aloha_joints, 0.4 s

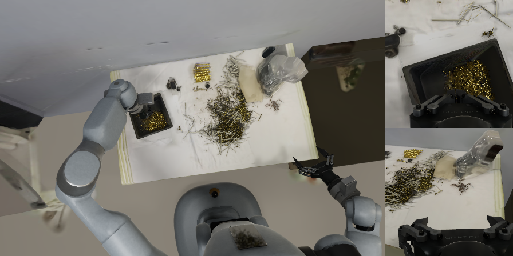R joints -121 72 70 134 19 -33 -38, 290 -342 149, 75 22 -62, 28 -96 -1, 102. L joints -26 -53 105 -62 -44 5 54, 560 261 42, -2 -22 -98, -100 7 0, 4. Camera 276 117 1230, 16 -2 -99, -14 -99 0
[-0.456, -0.921, 1.828, -1.089, -0.761, 0.093, 0.939, 0.04, -2.119, 1.249, 1.227, 2.338, 0.327, -0.578, -0.666, 1.00]

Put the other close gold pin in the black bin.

[-0.436, -0.920, 1.830, -1.069, -0.759, 0.084, 0.928, 0.00, -2.119, 1.249, 1.227, 2.338, 0.327, -0.578, -0.666, 1.00]
